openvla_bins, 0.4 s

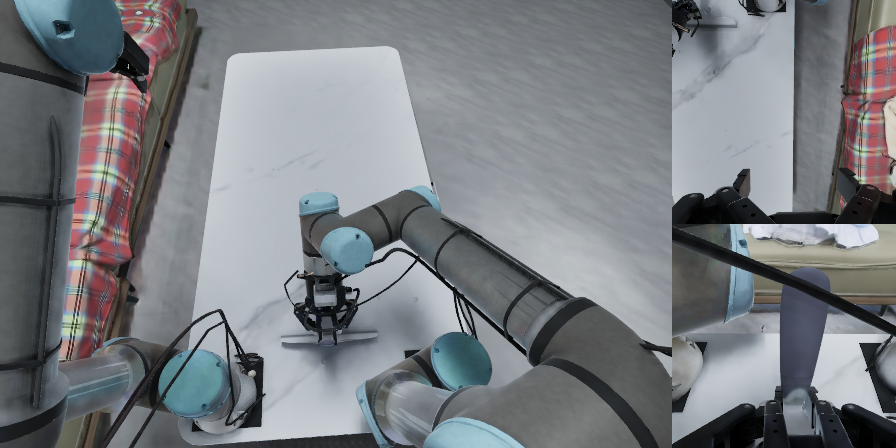R -18 248 824, 5 93 37, -100 6 -3, 26. L -347 -212 596, -1 25 97, -100 6 -3, 88. Camera 961, -1 -52 -85

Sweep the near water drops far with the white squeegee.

127 123 141 139 127 129 1 128 128 128 128 128 128 255
